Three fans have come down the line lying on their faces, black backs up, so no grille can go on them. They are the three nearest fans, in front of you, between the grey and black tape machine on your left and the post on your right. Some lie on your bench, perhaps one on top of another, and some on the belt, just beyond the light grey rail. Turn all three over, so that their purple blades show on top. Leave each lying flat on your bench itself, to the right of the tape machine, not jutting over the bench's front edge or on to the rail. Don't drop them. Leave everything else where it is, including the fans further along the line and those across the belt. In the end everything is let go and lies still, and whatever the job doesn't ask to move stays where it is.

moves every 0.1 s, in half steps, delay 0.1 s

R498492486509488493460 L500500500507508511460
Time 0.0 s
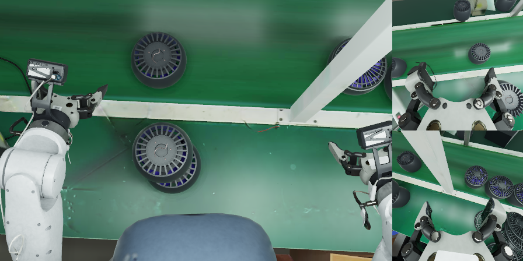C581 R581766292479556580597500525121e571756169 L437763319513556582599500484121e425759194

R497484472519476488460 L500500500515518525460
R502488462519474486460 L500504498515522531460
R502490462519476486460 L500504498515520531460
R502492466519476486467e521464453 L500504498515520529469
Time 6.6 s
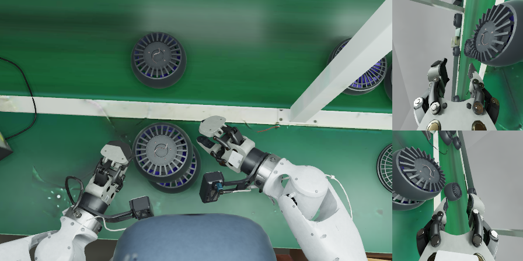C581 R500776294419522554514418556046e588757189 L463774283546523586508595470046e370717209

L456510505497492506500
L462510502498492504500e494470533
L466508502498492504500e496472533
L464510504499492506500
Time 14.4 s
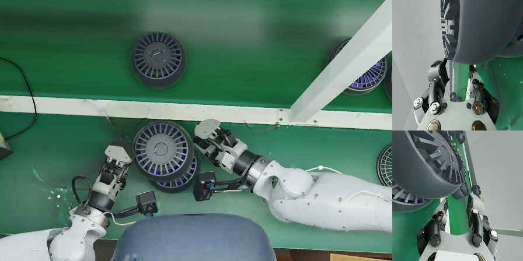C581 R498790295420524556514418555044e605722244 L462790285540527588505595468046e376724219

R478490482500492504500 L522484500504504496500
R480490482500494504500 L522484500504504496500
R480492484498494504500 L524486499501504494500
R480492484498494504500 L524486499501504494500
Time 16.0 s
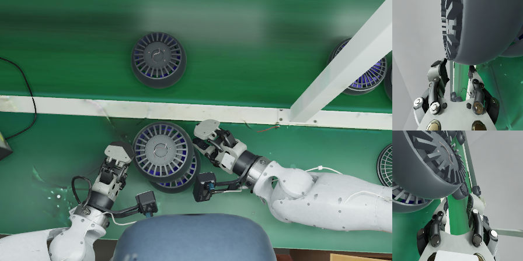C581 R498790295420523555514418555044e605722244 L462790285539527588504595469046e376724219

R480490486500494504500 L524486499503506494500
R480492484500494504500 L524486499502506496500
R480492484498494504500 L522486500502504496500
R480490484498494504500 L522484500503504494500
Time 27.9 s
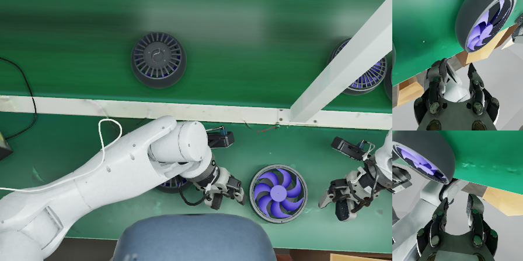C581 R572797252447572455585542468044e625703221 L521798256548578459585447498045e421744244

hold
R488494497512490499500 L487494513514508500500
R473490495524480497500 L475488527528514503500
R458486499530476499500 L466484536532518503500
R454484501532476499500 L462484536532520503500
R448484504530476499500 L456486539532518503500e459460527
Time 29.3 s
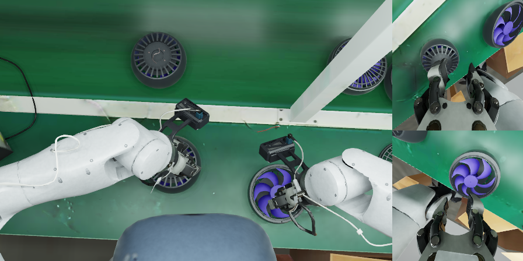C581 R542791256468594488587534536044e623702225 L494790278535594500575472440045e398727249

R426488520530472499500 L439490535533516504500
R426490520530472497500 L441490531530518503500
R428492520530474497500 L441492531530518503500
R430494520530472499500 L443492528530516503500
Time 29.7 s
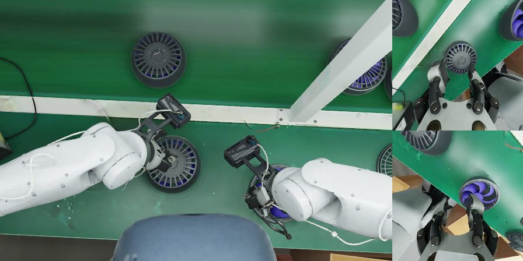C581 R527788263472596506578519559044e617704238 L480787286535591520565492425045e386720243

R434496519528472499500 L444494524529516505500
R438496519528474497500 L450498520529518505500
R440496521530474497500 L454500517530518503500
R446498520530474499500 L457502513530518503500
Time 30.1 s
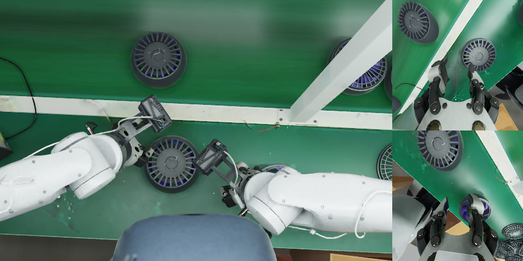C581 R515787268472593522566502575044e608706248 L470786292537585537555512417045e378714235

R452500519528474497500 L459504509529516505500
R464504516528474495500 L468504501528516503500
R470504517530474497500 L475506497528518503500
R485506512530474497500 L485510490527518505500
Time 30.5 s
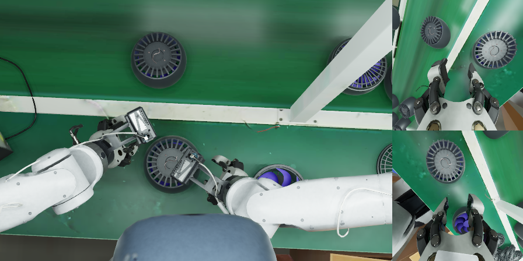C581 R507787273468587537551483584044e602705255 L464785294540576551544533416045e372710228

R497508510530476497500 L495512487526518503500
R501510508528476495500 L500512484528518503500
R501510508528476495500 L498516482528516503500
R501510512528474497500e502504498 L500516478528518503500
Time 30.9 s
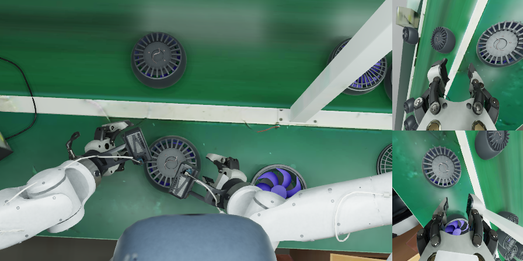C581 R506788276462578549535463586044e600704257 L464786293546564561532552421045e370709223

R504512514528476495500e506508495 L496520480527518505500
R508516515528478495500 L494520481527516505500
R504516514528476495500 L496518480528516503500
R504516514526478495500 L496520480525516503500
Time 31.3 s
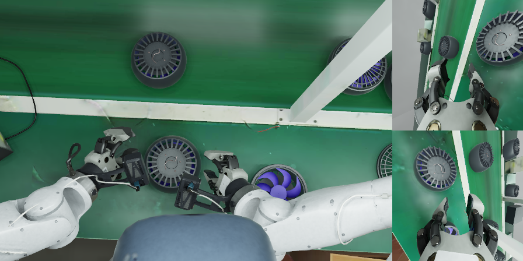C581 R506789279455569557521446581044e600704256 L464787290553552567523568430045e370710221

R504512514522482498500 L496520482521514504500
R503510510518486498500e507514491 L498514486518512502500
R503508506510492497500e511516489 L501512490508506501500
R504510504506494497500 L499510492506504501500
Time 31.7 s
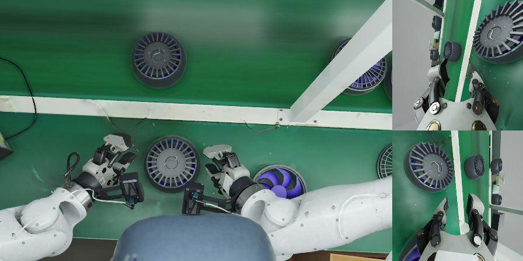C581 R506791282449560561510434574044e600705257 L463790287558542570516578439045e370711220

R501506508512492499500 L501506492512506501500
R503508508514490498500 L501512490512508503500
R501510506512488499500 L501512490512510503500
R501508506508492497500e507512491 L501508492508506501500
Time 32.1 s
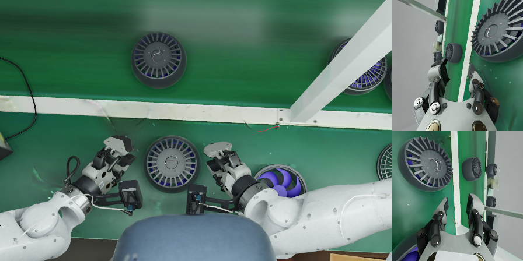C581 R506791284444555563505427568044e600706256 L463790286562536570512584447045e370713219

R502506502e509512491 L499508494
R502504500 L502504498
L502504500
L502504500
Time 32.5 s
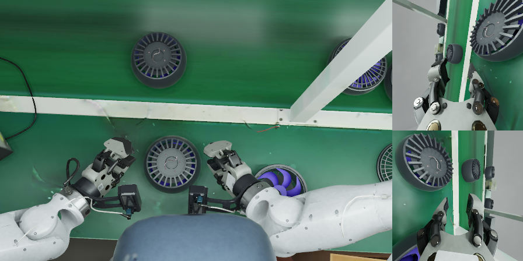C581 R506792284444554563503426567044e601707255 L463791285562535570511584448045e371713220

hold
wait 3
R498530500 L504530500
R498560500 L506560499
R496570498 L506570497
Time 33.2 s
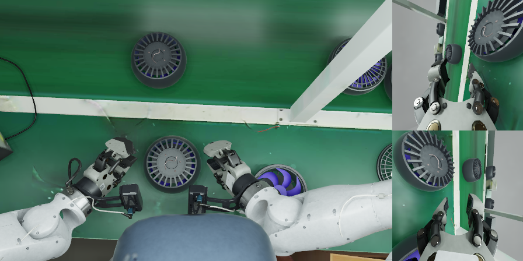C581 R506796284444554563503426567044e600710255 L464795285562535570511585448045e372716221

R494564497 L504564500
R494558497e490554485 L504560500
R496536496e502538482 L502536500
R498524498 L504522498
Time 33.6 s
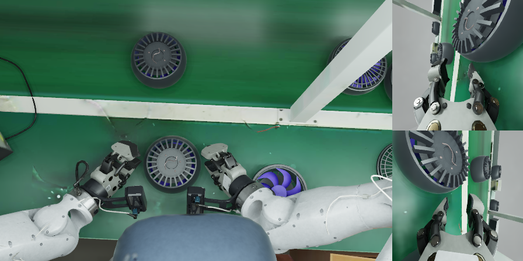C581 R505809284444555563503426567044e596719254 L465808285562536570511584447045e377724223

R494518501 L506518501
R488512499 L512512499
R484504500 L516504500
R478498502e495516494 L520500500
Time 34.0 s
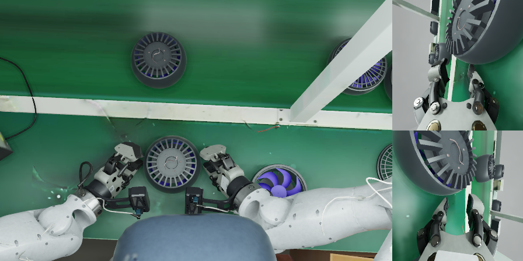C581 R503811284444555563503426567044e595722253 L467810285562536570511584448045e379726224

R476496501e495518492 L522498498
R480488498 L522490496
R479482496503496506500 L521484494
R479464496503496506500 L521466494502506496500
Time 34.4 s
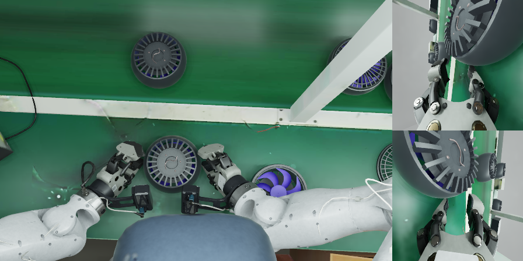C581 R503812285447556563503426567044e595723253 L467811286560537571510584447045e379727224

R479448496501496506500 L521450494502506496500
R479456496503496506500 L522458496502504496500
R482474498503496506500 L524474495504504496500
R481484496501496506500 L524484495502506496500
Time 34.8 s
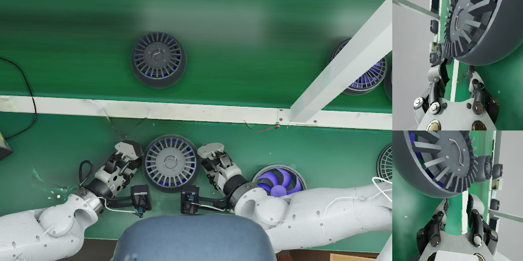C581 R503807285447556564503426567044e596721253 L466806286559537571509585448045e377724224

R481486496501496506500 L523486493501506494500
R481484496503496506500 L521486494501504494500
R479484496503496506500 L521486494501504494500
R479484496503496506500 L521488494502504496500
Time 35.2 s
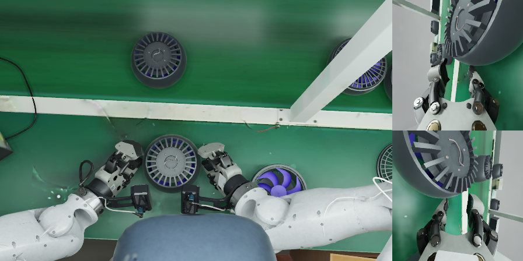C581 R503807285447556564503426567044e597721253 L467806286560537571510585448045e377724224

R479486496500496504500 L521488494502504496500
R479486496500496504500 L521488494502504496500
R479484496503496506500 L521488494501504494500
R481484496503496506500 L521486494501504494500
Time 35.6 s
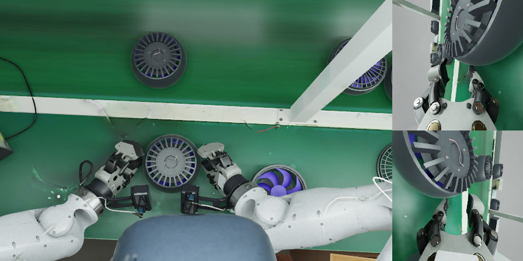C581 R503807285447556563503426567044e596721253 L466806286560537571510585448045e377724224

R481486494503496506500 L523488493500504496500
R481488494501496506500 L523488493500504496500
R481488494500496504500 L524486495501504494500
R481486496500496504500 L524484495501506494500
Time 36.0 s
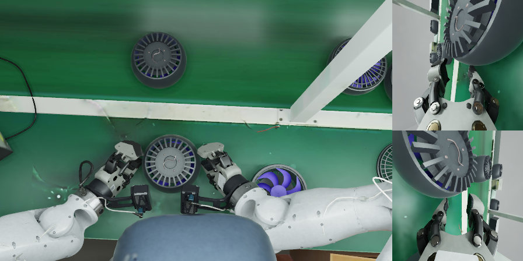C581 R503807285447556564503426567044e596721253 L466806286560537571510585448045e377724224

R481486496503496506500 L524486495501506494500
R479486496503496506500 L522486496502504496500
R481486496501496506500 L522486496502504496500
R481486494501496506500 L521486494502504496500
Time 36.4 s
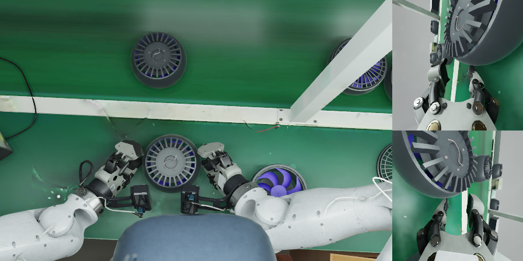C581 R503807285447556564503426567044e596721253 L466806286560537571509585447045e377724224

R481486496502496504500 L524486495502504496500
R481486496502496504500 L522486496501504494500
R481486496501496506500 L521486494501504494500
R483478496493496513500 L520478496493506491500
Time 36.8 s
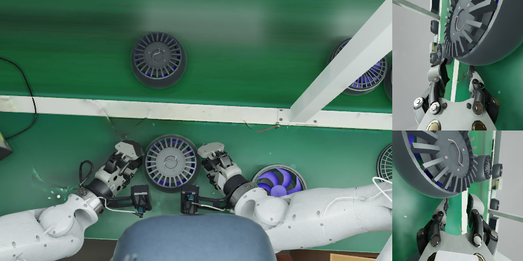C581 R503807285447556564503426567044e598720252 L467806286560537571510585447045e377723224

R484468498484496520500 L520470496482506486500
R486458502481498524500 L520456500480504482500
R486456502479498524500 L520454498478504480500
R486456500475498525500 L521454494474504479500
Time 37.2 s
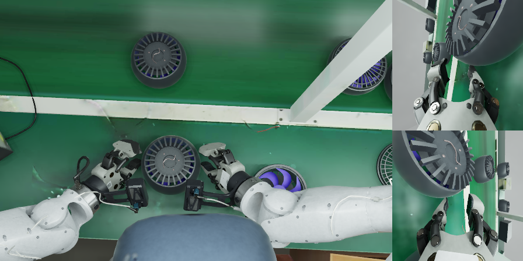C581 R503804284440559554511439578044e603717249 L466803285563544564516573434045e374719223

R486454500473498527500 L521452494472502479500
R486456498473500527500 L521452492472500479500
R485458496471502525500 L523454489472500479500
R485462492470502523500 L521460486470498479500
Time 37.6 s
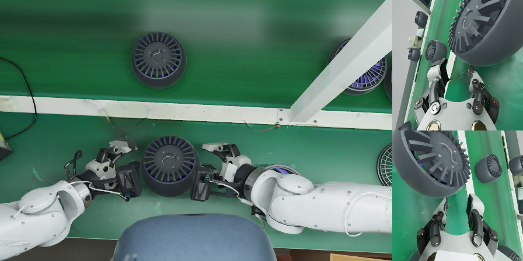C581 R503799283432560541521462590045e609714245 L465799284567551555525553419045e371713221

R485466492470502523500 L522462483468496479500
R485474488468502522500 L522468481468496479500
R485478490468502520500 L524472481470494479500
R483484488468502518500 L522480480470492479500
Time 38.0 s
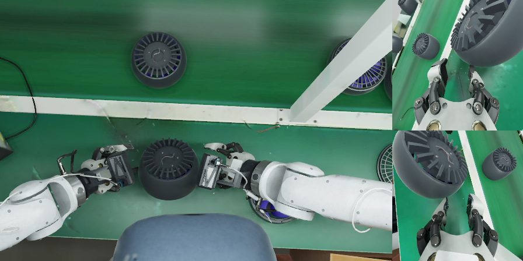C581 R503797281426560529527488595044e611713243 L464797281569556546536529411045e369709220

R483488488468504518500 L523484475468492479500
R482492484467504516500 L523488473468492481500
R482494480467504514500 L523490471468492481500
R481494478467504512500 L523490469466490482500
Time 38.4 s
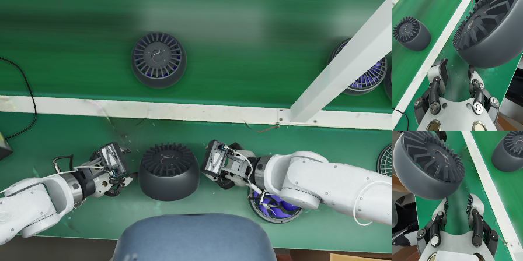C581 R503798279423560519532511594044e611713242 L464798277570560539545506411045e369708219

R479494474465504510500 L521490472466488484500
R479494472465504508500 L521490472468488485500
R481494472467504508500 L523488467468488485500
R481492472466504506500 L522488465466488486500
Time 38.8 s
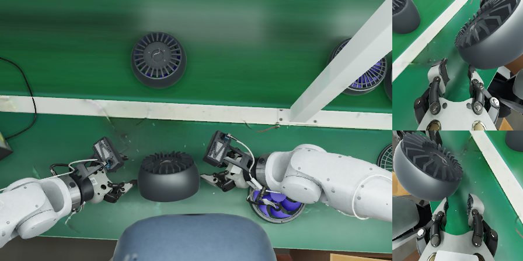C581 R503800275421561508537536586044e611714243 L463800272570564532555480419044e368707218

R481492474466506504500 L523488467466488486500
R481492474466506504500 L521488470468486487500
R481492472466504502500 L521486470468486487500
R481492470466506500500 L521486470466486488500
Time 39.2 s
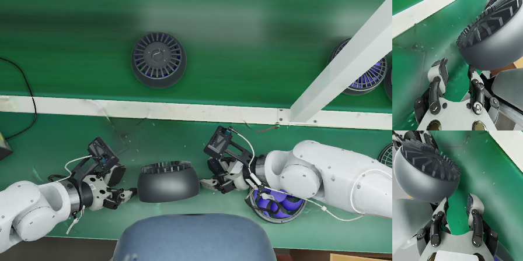C581 R503801269422563495543558569044e609714244 L463801265570568523564456437044e368707217

R481490472468506497500 L521486470467486490500
R483490474467506496500 L523486469469486489500
R483490476467506496500 L523484469469486491500
R483490476469506493500 L521484472467486492500
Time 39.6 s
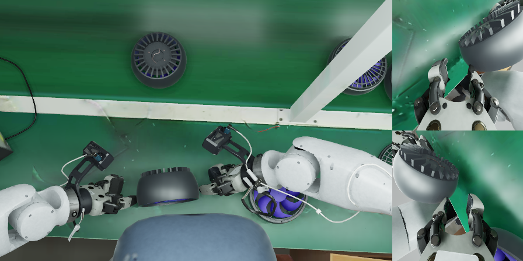C581 R504802264426565484551570549043e608714246 L462803259569571515570441459044e368706217

R485490475469508491500 L521484474467486492500
R485486475469508491500 L519484476467486494500
R485486477469506489500 L519484476467486496500
R486486481470506487500 L520482478468486497500
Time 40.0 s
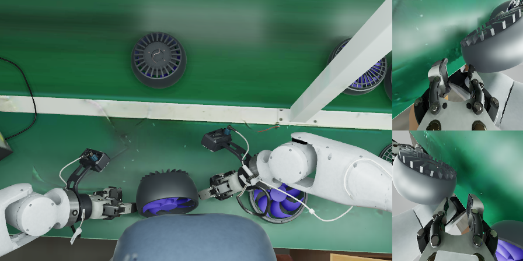C581 R504802260430567475560574530043e606715247 L462803254568573506573434481044e368706217

R488488481470508485500 L520482480468486497500
R490488481472508483500 L522482481468488497500
R490488483472508481500 L520482484468490497500
R489490487472508481500 L517488490468490499500
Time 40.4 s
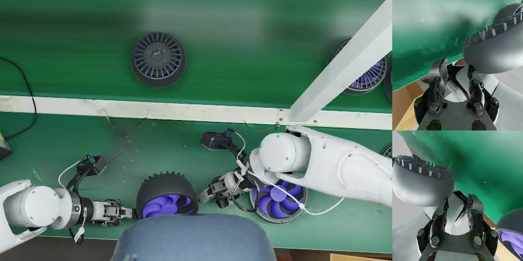C581 R505802256439570463574567506043e602715251 L462802248566575492575435510044e368707218

R489494489474508481500 L516494496468490501500
R491502489474506479500 L516500498470492503500
R491506491476506479500 L514504502472494505500
R489508493480506480500 L514506502474494503500
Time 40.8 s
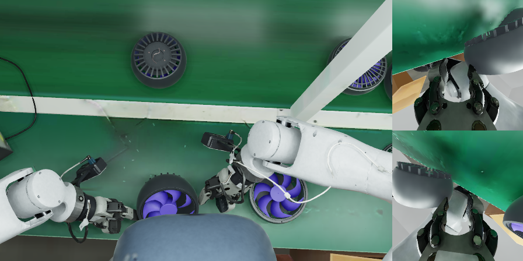C581 R505803255448572454583555491043e598715254 L462804246563575480577443529044e370710221

R491506493480504482500 L514504502476494503500
R489504493482504484500 L514500502478496504500
R491504493484504484500 L515498504482498502500
R491500491484502486500 L515496504484498502500
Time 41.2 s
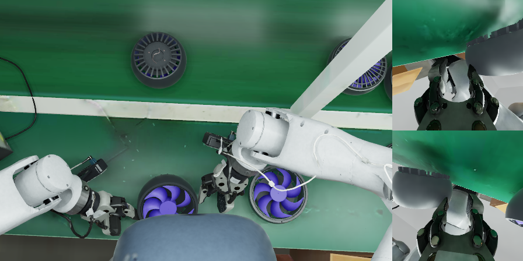C581 R506806255458573446590538479043e591716258 L462807245559574468579455542044e373714226

R489498491487500487500 L513496505484498502500
R489504493493500493500 L513500507492498499500
R489510495 L513508509
R492514497 L513510507
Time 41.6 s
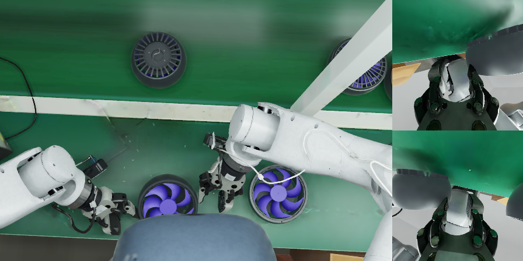C581 R506807255462573443593530477043e588717260 L462809245558573463579461547044e375716228

R492514499 L511510507
R492514499e481500510 L509510507
R490512503e479500510 L505510511
R493512509 L505508511
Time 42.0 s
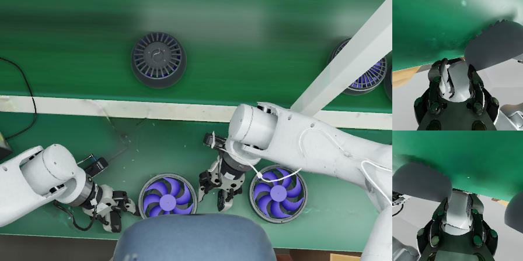C581 R506810256462572443592530476043e585718261 L462812247558573463579460547044e376718229

R495512509 L507508513
R499512506 L503506512
R501510506 L499504510
R500506502 L501502506
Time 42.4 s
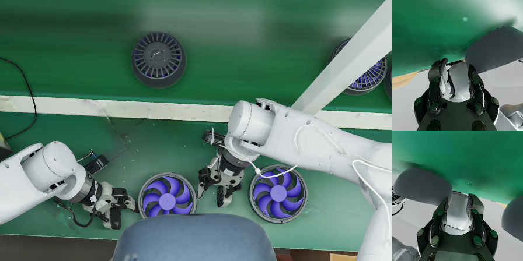C581 R505813258461572442592531477044e583719262 L461814248559572463579459546044e377719230

R504502502 L496498502
R508498499 L494496501
R512496501 L490494499
R514496502 L490494499
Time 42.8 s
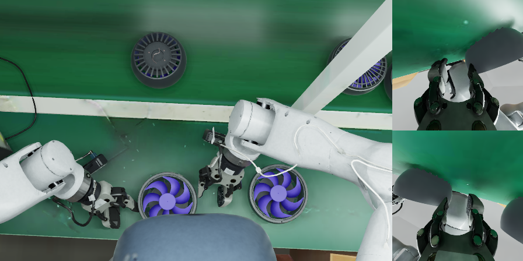C581 R506813258461572442592531477044e583719262 L461814249559572463578459546045e377719230

R515498504 L488494499
R510498503 L494494501
R504500502 L498496502
hold
